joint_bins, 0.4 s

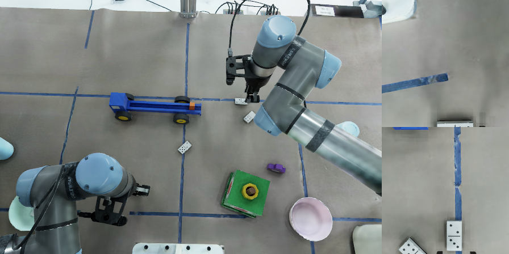R joints 45 -49 74 -81 119 -35, 594 -218 54, 0 -1 -100, 100 -2 0, 35. L joints -17 -115 -105 -95 -101 -250, 272 153 24, 0 0 -100, 16 99 0, 57. Camera 195 -22 807, 35 0 -94, 2 -100 1

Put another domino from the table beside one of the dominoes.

128 128 128 128 128 128 99 128 128 130 126 128 128 163
